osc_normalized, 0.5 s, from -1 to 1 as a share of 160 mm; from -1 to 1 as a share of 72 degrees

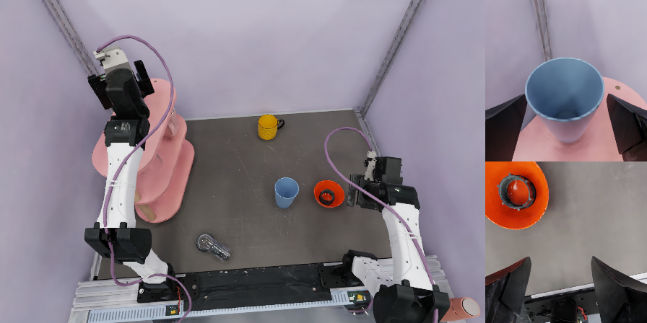R 200 -354 154, 47 -11 -88, -24 -97 0, 67. L 490 363 467, 90 44 -3, 44 -90 -2, 89. Camera -138 42 972, 55 -2 -84, -7 -100 -2

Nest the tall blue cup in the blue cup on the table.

[0.000, 0.000, 0.000, 0.000, 0.000, 0.000, -0.48, 0.044, 0.007, 0.007, 0.004, -0.001, -0.001, -1.00]
